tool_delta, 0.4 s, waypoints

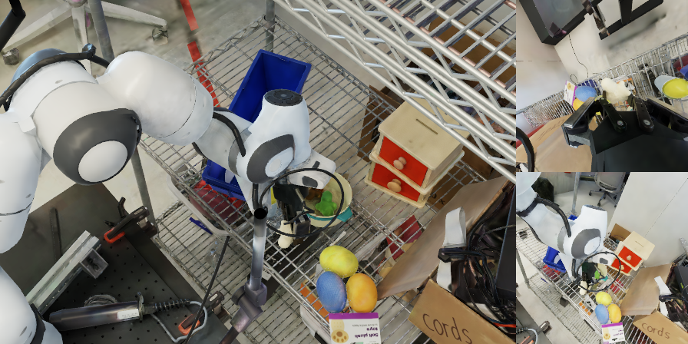R 75 1336 693, 8 95 -30, -31 31 90, 48. Camera 1439, 0 85 53, 100 0 0

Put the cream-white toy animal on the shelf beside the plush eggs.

R495509562499495490460
